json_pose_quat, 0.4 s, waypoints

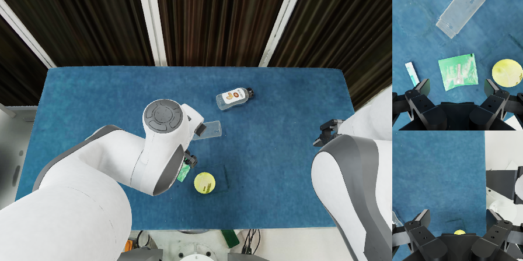R 331 -253 307, -1 1 -100, -100 1 1, 85. L 390 87 129, 9 0 -100, -59 -81 -5, 85. Camera 173 26 880, 36 1 -93, 6 -100 1
{"right": {"position": [0.331, -0.253, 0.307], "rotation": [0.000, 0.705, -0.709, -0.005], "gripper": 0.085}, "left": {"position": [0.390, 0.087, 0.129], "rotation": [0.013, -0.949, 0.311, -0.042], "gripper": 0.085}}

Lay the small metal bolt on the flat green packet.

{"left": {"position": [0.382, 0.094, 0.131], "rotation": [0.017, -0.949, 0.311, -0.040]}}
